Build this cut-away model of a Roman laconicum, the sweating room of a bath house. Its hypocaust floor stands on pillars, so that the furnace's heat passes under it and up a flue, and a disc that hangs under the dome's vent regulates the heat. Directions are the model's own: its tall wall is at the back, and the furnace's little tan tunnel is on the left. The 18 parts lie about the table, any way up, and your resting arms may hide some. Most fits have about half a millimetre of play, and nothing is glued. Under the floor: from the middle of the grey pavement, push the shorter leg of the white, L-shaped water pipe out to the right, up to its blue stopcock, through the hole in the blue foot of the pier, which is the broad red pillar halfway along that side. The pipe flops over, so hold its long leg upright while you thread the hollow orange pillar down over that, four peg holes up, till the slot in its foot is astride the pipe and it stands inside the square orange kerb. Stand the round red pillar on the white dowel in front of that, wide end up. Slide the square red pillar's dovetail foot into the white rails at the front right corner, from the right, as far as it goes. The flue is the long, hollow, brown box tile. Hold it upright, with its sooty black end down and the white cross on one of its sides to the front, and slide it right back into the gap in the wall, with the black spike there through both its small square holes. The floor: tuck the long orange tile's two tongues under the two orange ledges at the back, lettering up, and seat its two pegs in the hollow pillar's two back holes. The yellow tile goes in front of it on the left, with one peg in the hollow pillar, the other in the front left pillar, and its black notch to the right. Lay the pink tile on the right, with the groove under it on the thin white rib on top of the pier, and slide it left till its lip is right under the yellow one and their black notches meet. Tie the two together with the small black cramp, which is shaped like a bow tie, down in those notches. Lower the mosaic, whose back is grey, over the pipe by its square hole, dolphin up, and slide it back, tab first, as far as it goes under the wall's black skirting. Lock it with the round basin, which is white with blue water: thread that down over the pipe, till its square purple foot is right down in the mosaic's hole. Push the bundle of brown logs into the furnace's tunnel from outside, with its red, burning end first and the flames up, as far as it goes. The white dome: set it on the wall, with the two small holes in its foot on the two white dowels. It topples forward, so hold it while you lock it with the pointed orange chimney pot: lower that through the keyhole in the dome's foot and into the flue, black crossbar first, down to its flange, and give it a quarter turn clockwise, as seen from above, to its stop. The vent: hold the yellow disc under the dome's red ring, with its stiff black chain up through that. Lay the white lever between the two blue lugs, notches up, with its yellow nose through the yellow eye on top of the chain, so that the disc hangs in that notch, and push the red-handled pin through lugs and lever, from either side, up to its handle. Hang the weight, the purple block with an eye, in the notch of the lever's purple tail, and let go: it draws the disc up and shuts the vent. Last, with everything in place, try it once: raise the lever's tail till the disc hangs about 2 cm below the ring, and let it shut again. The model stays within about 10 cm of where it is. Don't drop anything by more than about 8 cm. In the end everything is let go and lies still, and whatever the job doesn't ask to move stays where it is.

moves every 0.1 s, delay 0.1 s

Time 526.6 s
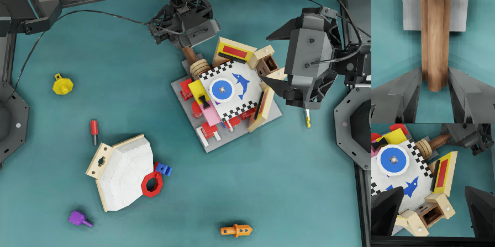C578 R543637311441573535510464593063 L509696345511597479412500452023

L520477474500502494490
L520477473500502494490
L500500500500500500490
L500500500
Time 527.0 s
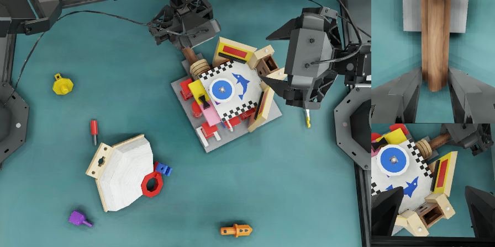C578 R543637311441573535510464593063 L509696345511597480412500452023

L502498498
L503497497
L504494498
L504490500501500498490
L505487502501500497490
L506484502501500496490
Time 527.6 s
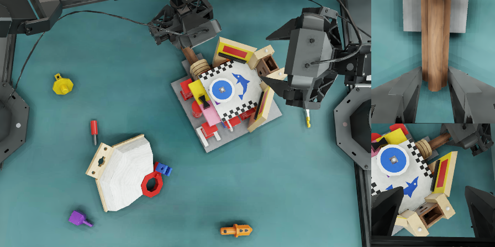C578 R543637311441573535510464593063 L509696345511597480412500452023

L506484502501500497490
L505485504502500497490
L505486503501500497490
L506485502501500496490
L506485502501500496490
L506486502501500496490
L506485502501500496490
L506485502501500497490
L505486501501500497490
L506485502501499496490
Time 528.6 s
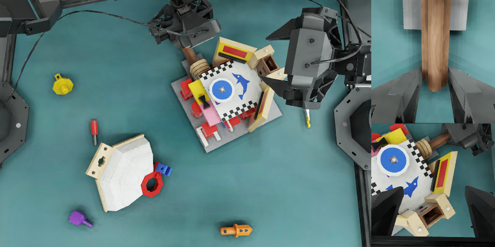C578 R543637311441573535510464593063 L508696346510598480412500452023

L506485501500500496490
L506485500500500496490
L506486501500499496490
L506486501500499496490
L505486501500499497490
L506485501500500497490
L506485501500500496490
L506486501501500496490
L506486501501499496490
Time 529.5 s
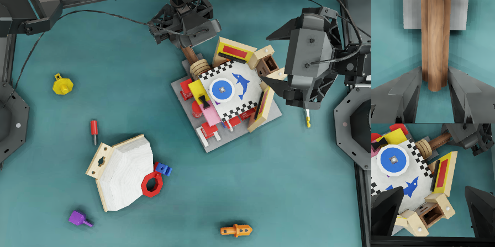C578 R543637311441573535510464593063 L509696346510597480412500452023

L506486501501499496490
L506486501501500496490
L505486501501500497490
L506485501501499496490
L505486501500499497490
L506485500500500496490
L507485498500500496490
L508485496501499496490
L509484494501499496490
L510484493500500496490
L511484490500499496490
L512484489501499496490
L513484487500500496490
L514483484500500496490
L516483482500500496490
L517483480500500496490
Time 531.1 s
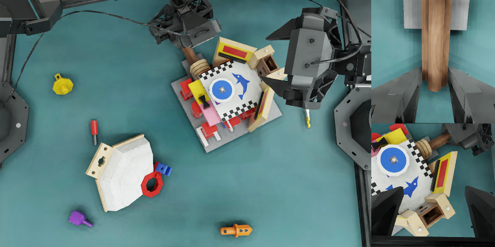C578 R543637311441573535510464593063 L508696346510598481413499451023

L500500500500500500490
hold
L502498498
L502498497
L502498497
L503494498500500498490
L504489499
L504488499501500498490
L504486500501500497490
L505486500501500497514
L504486500501500497512
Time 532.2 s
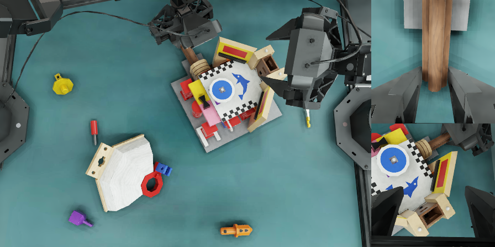C578 R543637311441573535510464593063 L508696346510598481413499451024

L504486500501500497510
L505486500501500497500
L505486500501500497500
L505486499501500497500
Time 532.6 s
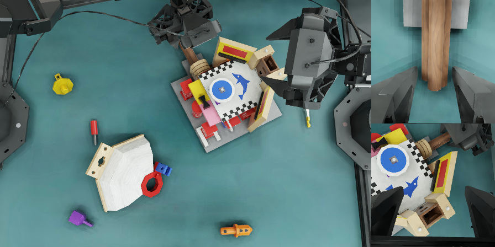C578 R543637311441573535510464593063 L508696346509598482413499451034

L505486499501500497500
L505486499501500497500
L503483504499501495500
L501480508498503494500
L501480509499502495500
L500479512500501495500
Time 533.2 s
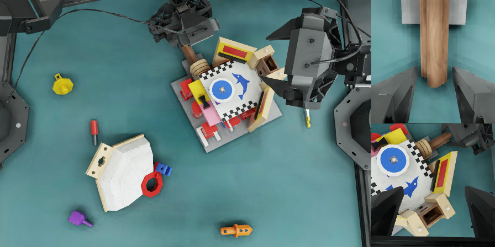C578 R543637311441573535510464593063 L507696348510597480412499453034

L503479510500501495500
L504478510500501494500
L503479509500501495500
L504480507501501495500
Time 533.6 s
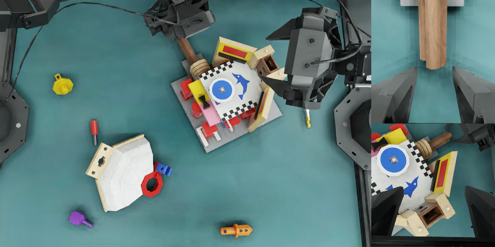C578 R543637311441573535510464593063 L505695351511597478411500454034

L504481507501501495500
L505481508501501495500
L503482509501500496500
L504482507501500496467
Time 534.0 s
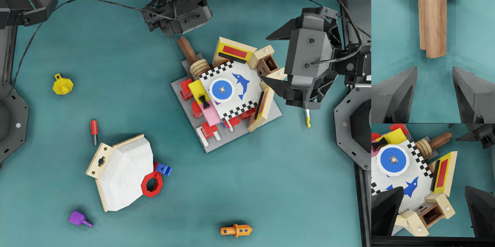C578 R543637311441573535510464593063 L505694353511597478411500454034

L505484504501500496467
L507484502501500496481
L506484502501500496500
L507484501501501496500
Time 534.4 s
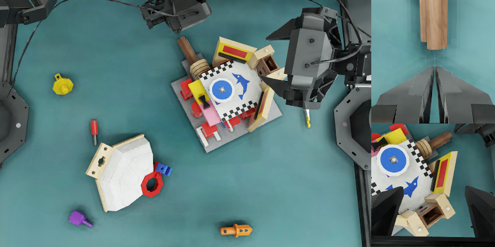C578 R543637311441573535510464593063 L504694353511597478411500454000

L506485501501501496500
L507485501501500496500
L507485501501500496500
L506485502501500496500
L506485502501500496500
L506485501501500496500
L506485501501500496500
L507484501501500496500
L506485501500500496500
L506485501500500496500
L506484501501500496500
L505485501501500496500
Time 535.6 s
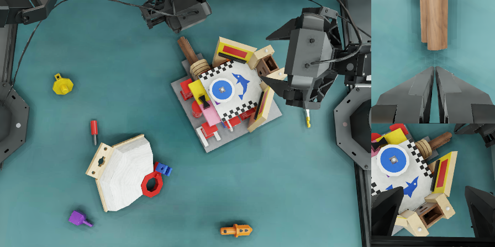C578 R543637311441573535510464593063 L504694353512597478411500454000

L506485502501500496500
L506485501501501497500
L506485500501500497500
L505485501501500496500
L506486500501500496500
L506485500501500496500
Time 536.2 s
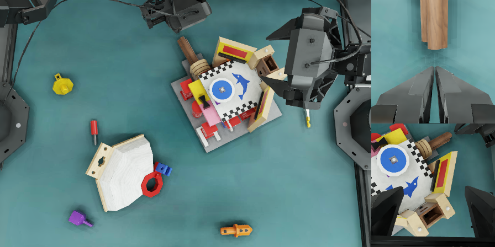C578 R543637311441573535510464593063 L504694354512597478411501454000

L505485500501500497500
L505485500501500497500
L505485500501500497500
L506485500501501496500
L506485500500501496500
L506486500501500497500
L505486501501500497500
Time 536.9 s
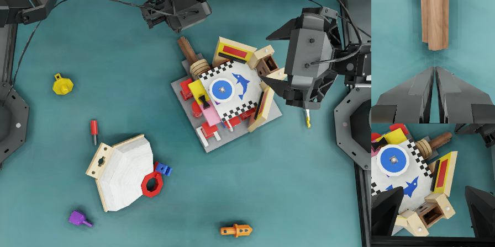C578 R543637311441573535510464593063 L504693353512597478411501455000

L505486501501500497500
L505487501501500497500
L505486502501500497500
L505486501501500497500
L505486501501500497500
L505487502501500497500
L507486499501500496500
L509486496501500496500
L509487495501500497500
L508488493
L510487489501500497500
L510486489501501497500
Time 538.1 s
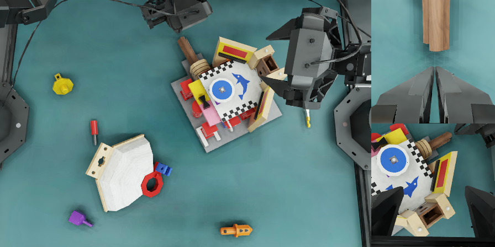C578 R543637311441573535510464593063 L505693353512597478411501454000

L510487489501501497500
L510486488501501497500
L509486489501500497500
L508486489
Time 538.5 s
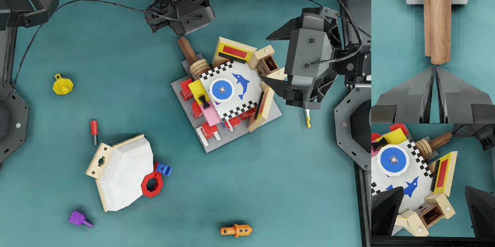C578 R543637311441573535510464593063 L507694350512597478411501454000

L509485488501501497500
L509485489501501497500
L509484489501500497500
L509484489501500497500
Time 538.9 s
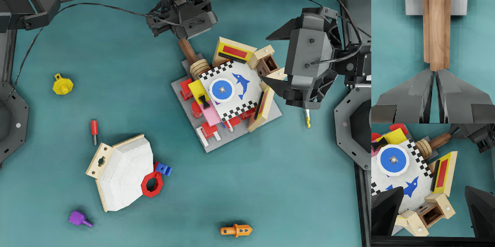C578 R543637311441573535510464593063 L508694348512597478411500454000

L509483489501501497500
L510483489501501496500
L510484488501501496500
L509484488501501496500
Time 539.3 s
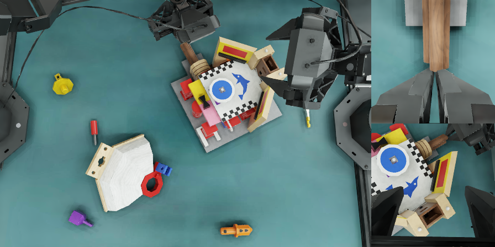C578 R543637311441573535510464593063 L509694346512597478411500454000

L510482488501500496500
L510482487501500497500
L510482488501500497500
L510482488501501496500
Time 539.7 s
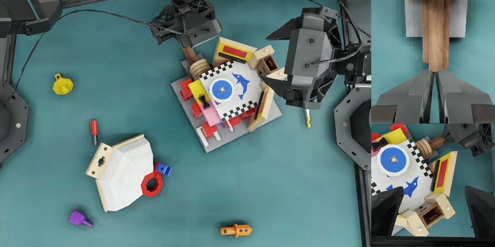C578 R543637311441573535510464593063 L510694343512597478411500454000

L510483488501501496500
L510482489501501496500
L509483489501501497500
L510482488501501496500
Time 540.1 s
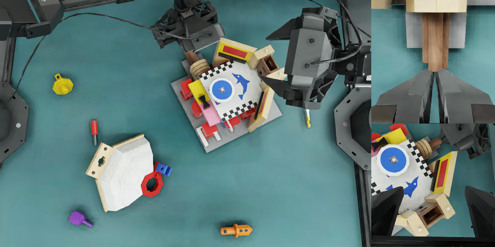C578 R543637311441573535510464593063 L511694341512597478411500454000

L510483488501501496500
L510482489501500496500
L509483488501500497500
L509482489501500497500
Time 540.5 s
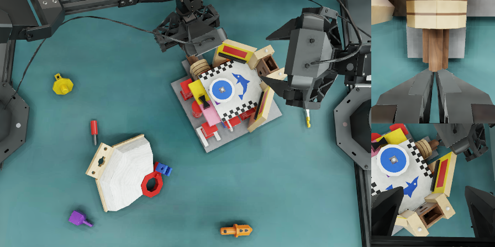C578 R543637311441573535510464593063 L512694339512597478411500454000

L508482492501501496500
L507482493501501496500
L507482494501501496500
L507482493501501496500
L507483493500501496500
L507482493500501496500
L506483493500501497500
L507482494501501496500
L507482494501501496500
L507482493501501496500
L507482494501501496500
L507482493500501496500
L507482493501501496500
L507482493500501496500
L507483493500501496500
L507482493501501496500
L507482493501501496500
L507483493501501496500
L507483493500501496500
L507482493500501496500
L506483493500501497500
L507482494501501496500
L507483494501501496500
L508482494501501496500
L507481493501501496500
L508482492501501496500
L509481490500501496500
L510481489500501496500
L510482488501501496500
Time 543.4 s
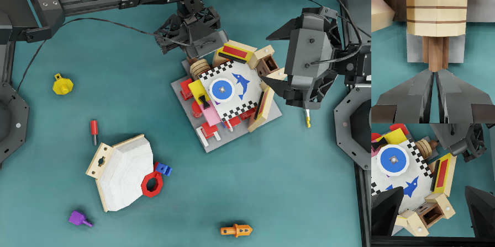C578 R543637311441573535510464593063 L513694338512597478412500453000

L510482489501501496500
L510481488501502496500
L509481489500502496500
L510481488500502496500
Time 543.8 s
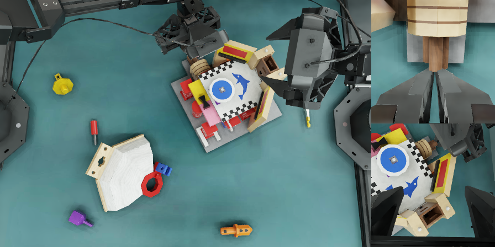C578 R543637311441573535510464593063 L513694338511597479412500453000

L510481488501502496500
L510481489500502496500
L510481489500502496500
L511481488501502495500
L511481488501502495500
L510481489501502495500
L509482488500502496500
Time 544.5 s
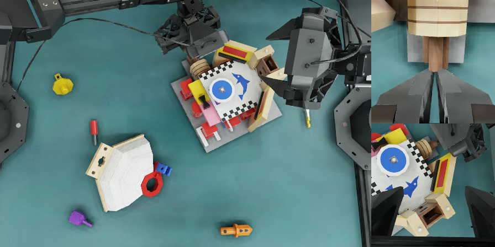C578 R543637311441573535510464593063 L513694338511597479412500453000

L509482488500502496500
L509482488500502496500
L510481488500502496500
L510481488500502496500
L510482488500502496500
L510481489501502495500
L510482489501502496500
L510482489500502496500
L510482488500502496500
L510481489501502495500
L510482489501502496500
L510482489500502496500
L510482488500502496500
L510482489501502496500
R491504495503497498482 L506476495500502496500
